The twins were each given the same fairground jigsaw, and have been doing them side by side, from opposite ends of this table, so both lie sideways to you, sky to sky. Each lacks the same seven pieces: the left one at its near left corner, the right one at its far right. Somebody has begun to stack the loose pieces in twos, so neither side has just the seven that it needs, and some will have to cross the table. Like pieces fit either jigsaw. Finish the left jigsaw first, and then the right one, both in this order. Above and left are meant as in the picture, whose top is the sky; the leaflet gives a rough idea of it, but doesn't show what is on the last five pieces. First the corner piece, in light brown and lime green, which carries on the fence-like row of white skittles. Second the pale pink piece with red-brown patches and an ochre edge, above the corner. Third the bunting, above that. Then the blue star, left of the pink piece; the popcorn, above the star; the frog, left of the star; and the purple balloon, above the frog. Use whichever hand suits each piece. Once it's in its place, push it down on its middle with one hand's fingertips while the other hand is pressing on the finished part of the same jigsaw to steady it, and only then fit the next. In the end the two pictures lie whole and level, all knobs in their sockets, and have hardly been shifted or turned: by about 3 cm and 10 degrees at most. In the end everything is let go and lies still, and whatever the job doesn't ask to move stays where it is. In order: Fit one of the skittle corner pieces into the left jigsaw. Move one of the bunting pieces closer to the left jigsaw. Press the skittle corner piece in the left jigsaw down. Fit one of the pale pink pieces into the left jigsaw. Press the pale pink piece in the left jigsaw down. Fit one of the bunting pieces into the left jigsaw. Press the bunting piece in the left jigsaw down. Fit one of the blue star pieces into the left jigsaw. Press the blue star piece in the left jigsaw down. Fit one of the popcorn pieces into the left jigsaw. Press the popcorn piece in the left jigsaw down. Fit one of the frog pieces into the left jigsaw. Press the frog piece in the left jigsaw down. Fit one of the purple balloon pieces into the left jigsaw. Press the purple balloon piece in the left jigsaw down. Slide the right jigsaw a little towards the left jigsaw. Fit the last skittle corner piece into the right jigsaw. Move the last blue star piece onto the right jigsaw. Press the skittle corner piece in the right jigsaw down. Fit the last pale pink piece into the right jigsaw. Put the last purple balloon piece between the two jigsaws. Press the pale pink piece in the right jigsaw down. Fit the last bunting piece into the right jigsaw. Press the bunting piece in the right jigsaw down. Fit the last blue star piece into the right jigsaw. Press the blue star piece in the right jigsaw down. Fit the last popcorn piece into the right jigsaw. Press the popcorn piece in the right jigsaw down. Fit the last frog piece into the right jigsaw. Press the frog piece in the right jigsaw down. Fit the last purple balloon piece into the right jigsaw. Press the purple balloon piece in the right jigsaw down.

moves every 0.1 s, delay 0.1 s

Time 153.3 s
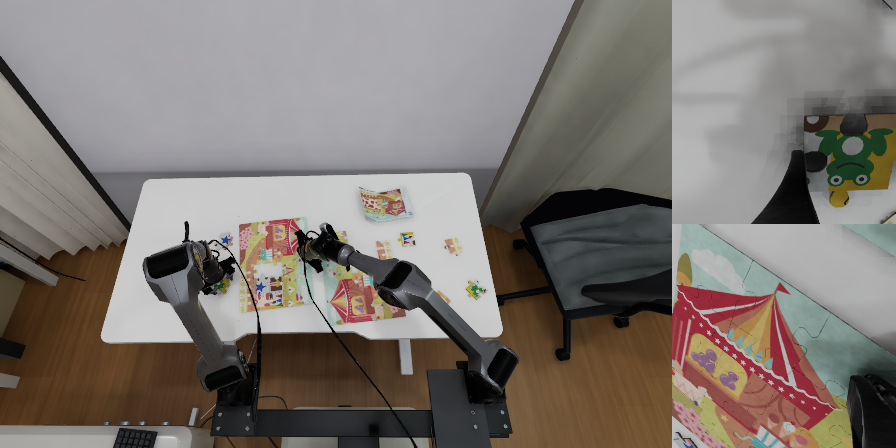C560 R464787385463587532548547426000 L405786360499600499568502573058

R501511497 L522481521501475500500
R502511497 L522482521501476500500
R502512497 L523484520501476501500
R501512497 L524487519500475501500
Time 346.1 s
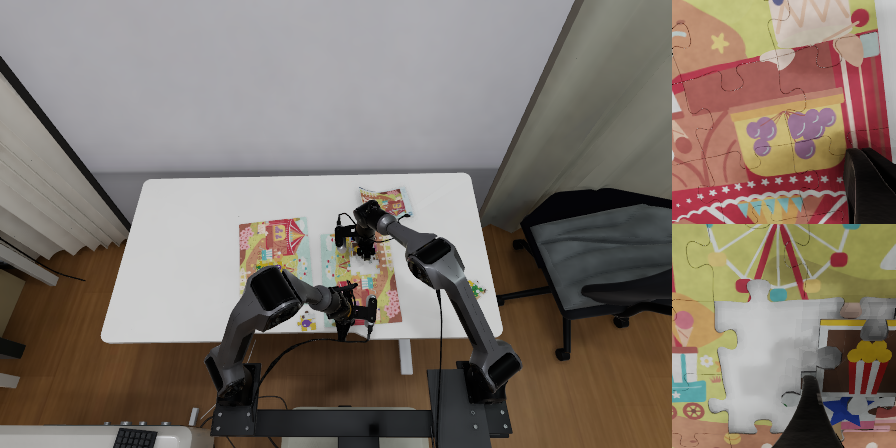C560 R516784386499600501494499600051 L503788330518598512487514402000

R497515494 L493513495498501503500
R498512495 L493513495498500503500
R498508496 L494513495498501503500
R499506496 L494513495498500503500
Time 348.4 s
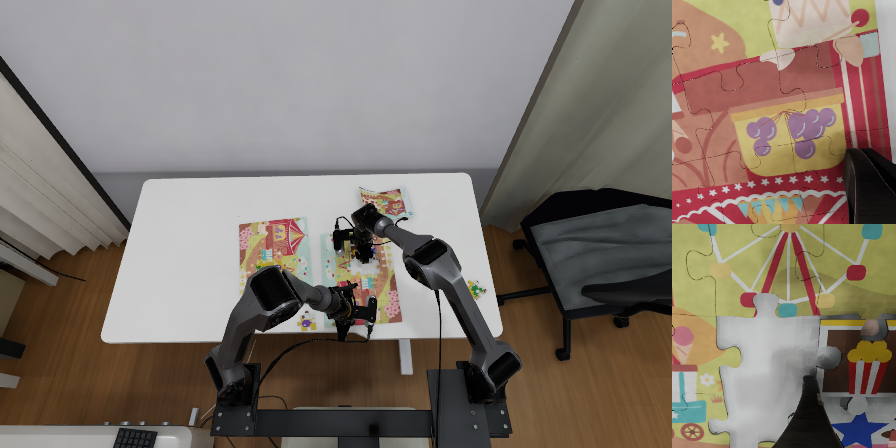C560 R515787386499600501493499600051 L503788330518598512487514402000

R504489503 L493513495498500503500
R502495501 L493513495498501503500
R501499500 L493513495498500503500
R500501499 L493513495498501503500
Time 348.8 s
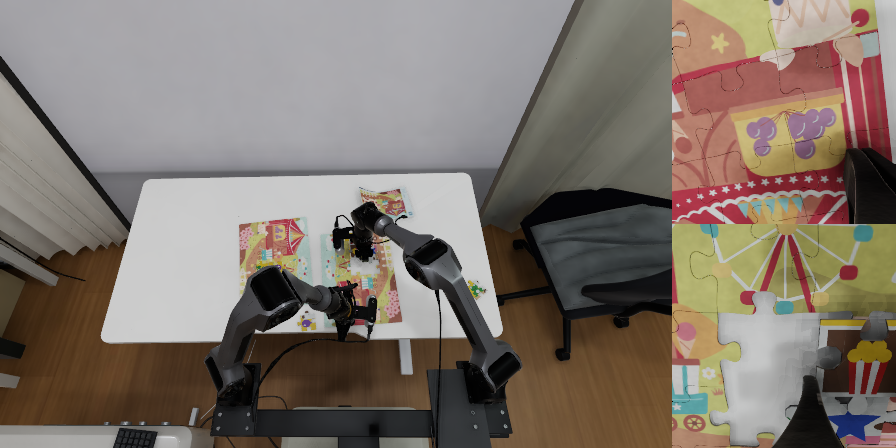C560 R515786386500600500492500600051 L503788330518598512487514402000

R500504498 L493513495498500503500
R501506497 L494513495498501503500
R501508497 L494513495498500503500
R501506497 L493513495498501503500
R501505497 L493513495498500503500
R501503498 L493513495498501503500
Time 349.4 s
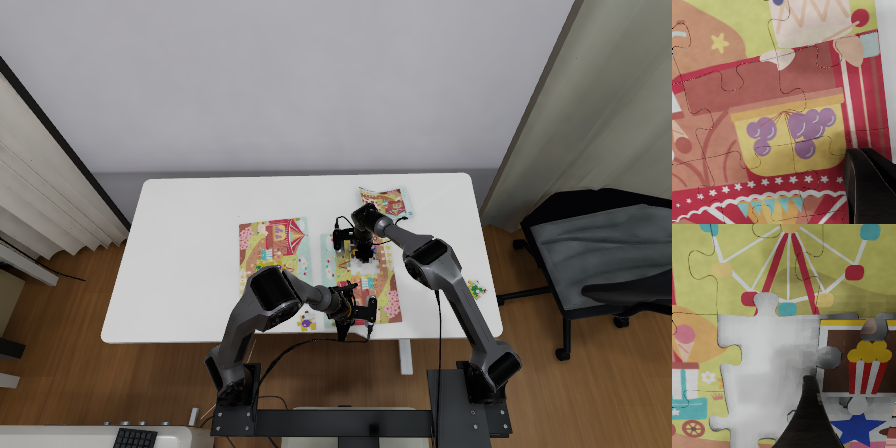C560 R515787385500600500492500600051 L503788330518598512487514402000

R501503498 L493513495498500503500
R501503498 L493513495498501503500
R501502498 L493513495498500503500
R501502499 L493513495498501503500
L494513495498500503500
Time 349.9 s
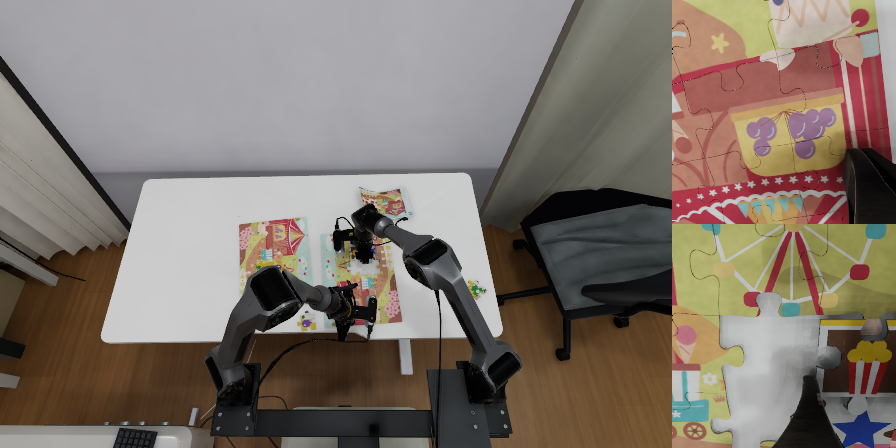C560 R515787385500600500493500600051 L503788330518598512487514402000

L493513495498501503500
L493513495498500503500
L493513495498501503500
L494513495498500503500
L494513495498501503500
L493513495498500503500
L493513495498501503500
L493513495498500503500
L493513495498501503500
L493513495498500503500
L493513495498501503500
R500500500500500500514 L493513495498500503500
R500500500500500499507 L493513495498501503500
L493513495498500503500
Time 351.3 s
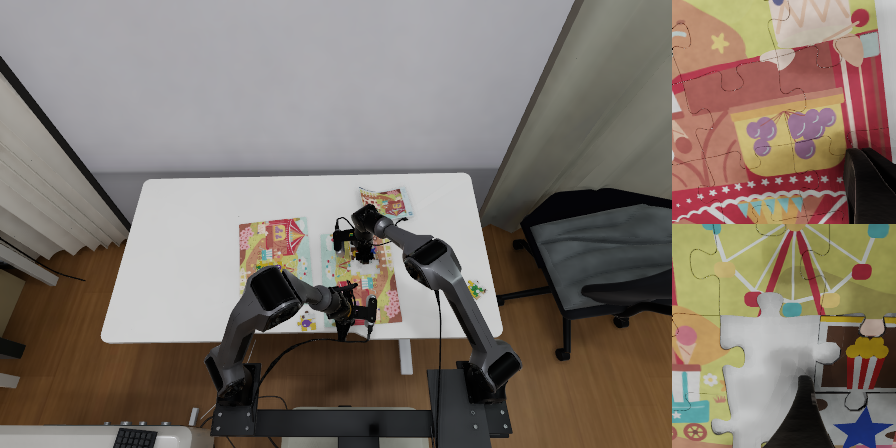C560 R515788385500600500493500600059 L503788330518598512487514402000

L493513495498501503500
R499498500 L494513495498500503500
R499498501 L494513495498501503500
R499498501 L494513495498500503500
R499492501 L493513495498501503500
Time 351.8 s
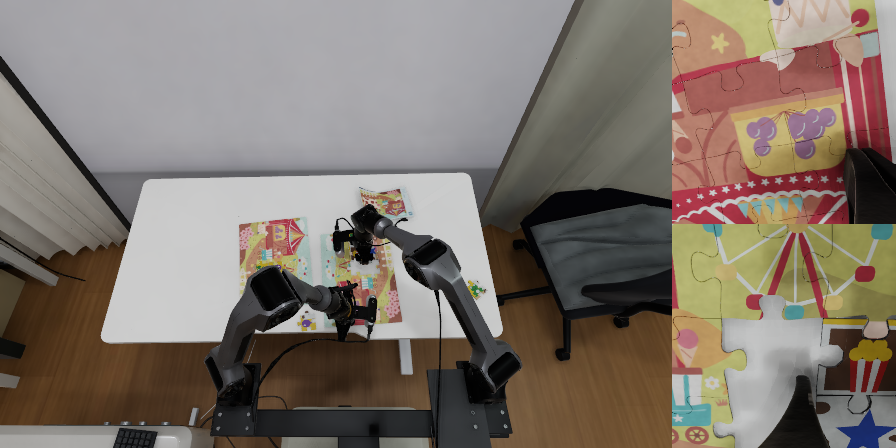C560 R515788385500600500493500600059 L503788330518598512487514402000

R500487501 L493513495498500503500
R493488503 L493513495498501503500
R486489505 L493513495498500503500
R488493505500500501460 L493513495498501503500
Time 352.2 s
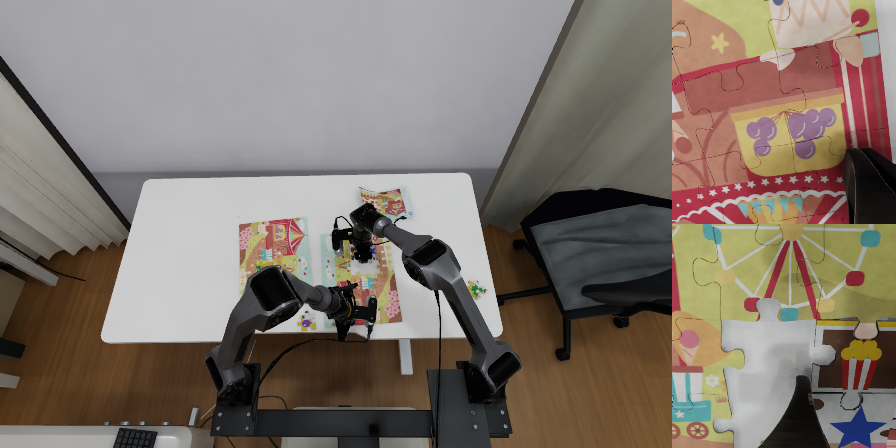C560 R514786386500600501493499600059 L503788330518598512487514402000

R494499500499500500460 L493513495498500503500
R500504498499500499460 L493513495498501503500
R501506499499500499474 L494513495498500503500
R500509499499500500489 L493513495498501503500
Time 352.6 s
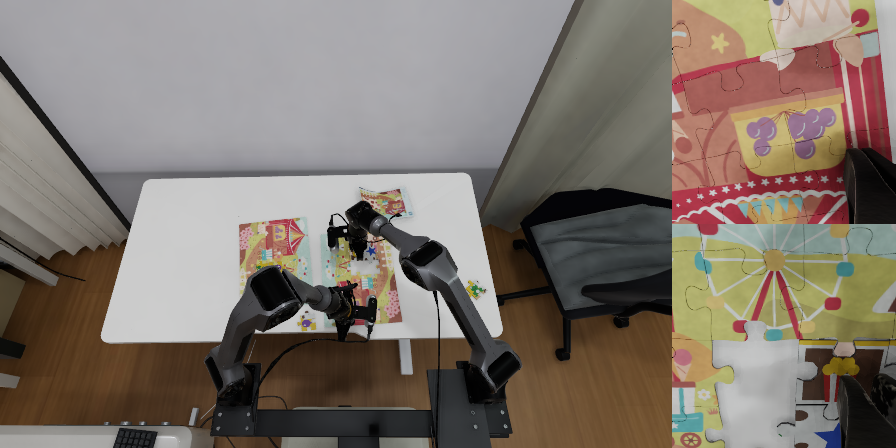C560 R511785387499600501493499600000 L503788330518598512487514402000

R500511500 L493513495498500503500
R501510500 L493513495498501503500
R502508499 L493513495498500503500
R503507497499500500500 L493513495498501503500
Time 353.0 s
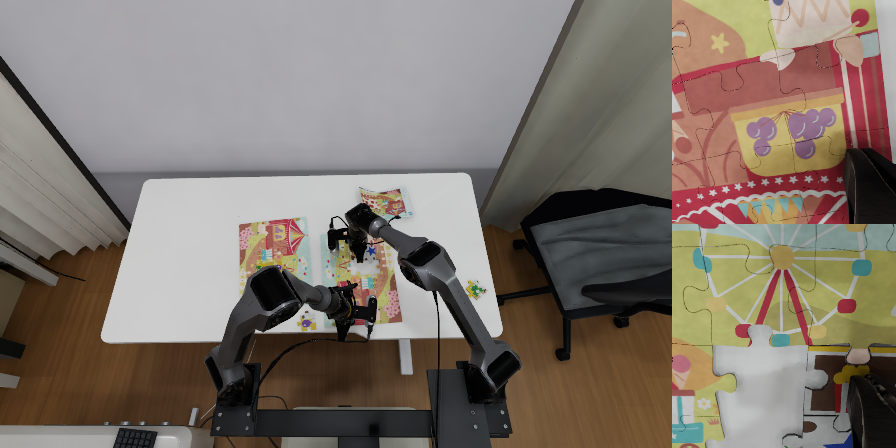C560 R511788386500600500493500600000 L503788330518598512487514402000

R505508495 L494513495498500503500
R507515492497500498500 L494513495498501503500
R509521489496501497500 L493513495498500503500
R510525487494501496500 L493513495498501503500
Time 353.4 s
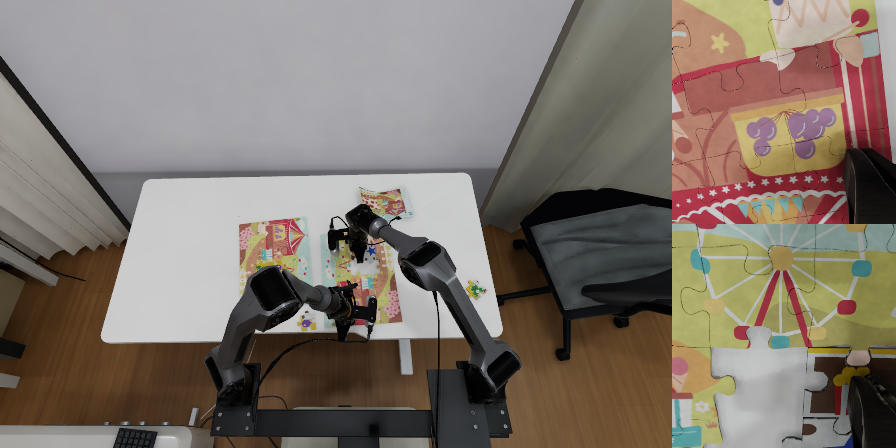C560 R511788386500600500493499600000 L503788330518598512487514402000

R511528486494500495500 L493513495498500503500
R511528486494500495500 L493513495498501503500
R511528486494500496500 L493513495498500503500
R511528486494500496500 L493513495498501503500
R511528486494500496500 L494513495498500503500
R511528486494500496500 L493513495498501503500
R510524488495500496500 L493513495498500503500
R509522489495500497500 L493513495498501503500
R509519490495500497500 L494513495498500503500
R508517491496500497500 L494513495498501503500
R507515491496500498500 L493513495498500503500
R507513492497500498500 L493513495498501503500
R507514492497500498500 L493513495498500503500
R507514492497500498500 L493513495498501503500
R507514492496500498500 L493513495498500503500
R507514492496500498500 L493513495498501503500
R507514492496500497500 L494513495498500503500
R507514492497501497500 L493513495498501503500
R506513493497501498500 L493513495498500503500
R506513493497500498500 L493513495498501503500
R506512493497500498500 L493513495498500503500
R506512493497500498500 L493513495498501503500
R506512493497500498500 L494513495498500503500
R506512493497500498500 L494513495498501503500
R506512493497500498500 L493513495498500503500
R506512493497500498500 L493513495498501503500
R506512493497500498500 L493513495498500503500
R506512493497500498500 L493513495498501503500
R506512493497500498500 L493513495498500503500
R503502496499500499500 L493513495498501503500
R501493499500500500500 L494513495498500503500
